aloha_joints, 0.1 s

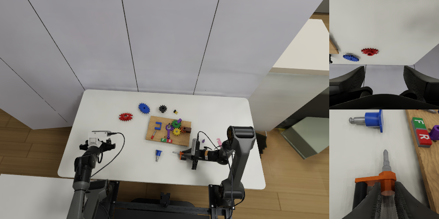R joints 4 123 -20 -70 -61 -22, 212 -112 27, 20 84 -51, 98 -14 14, 15. L joints 11 43 -24 -5 33 9, 220 325 185, 68 5 -73, -6 100 1, 69. Camera -95 6 1091, 49 0 -87, 3 -100 1
[0.185, 0.743, -0.417, -0.090, 0.580, 0.152, 0.69, 0.074, 2.153, -0.345, -1.214, -1.072, -0.392, 0.15]

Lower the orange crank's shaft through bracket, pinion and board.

[0.185, 0.743, -0.417, -0.090, 0.580, 0.152, 0.69, 0.116, 1.930, -0.315, -1.251, -0.976, -0.281, 0.00]
